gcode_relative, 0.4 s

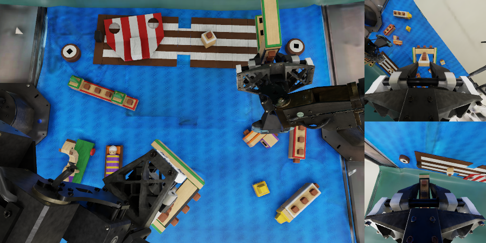R 130 -191 133, 78 -9 -62, -4 98 -19, 31. L -184 51 300, -6 -27 -96, -74 66 -14, 31. Camera -138 9 678, 20 0 -98, 1 -100 0

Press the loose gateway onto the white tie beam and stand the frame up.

T1 G91 G1 X-31.6 Y-6.3 Z16.6 A-6.2 B-3.0 C14.8 S0.0
T2 G91 G1 X35.3 Y-9.5 Z-4.6 A8.5 B7.5 C11.6 S0.0
